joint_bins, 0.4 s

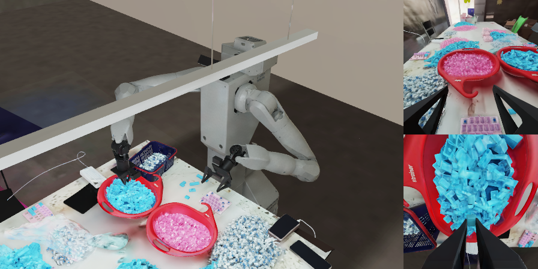R joints -87 -34 92 82 -3 -47 83, 666 -96 147, 0 1 -100, 100 2 0, 17. L joints -20 39 -1 -147 54 41 -45, 442 254 188, 93 1 -36, 0 -100 -3, 89. Torso joints -431. Base. Head 0 55. Camera 1411 1083 1344, -61 -56 -56, -67 74 0

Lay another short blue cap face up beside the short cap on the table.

128 126 129 148 128 126 128 28 128 128 128 128 128 128 128 251 128 128 128 128 128 128
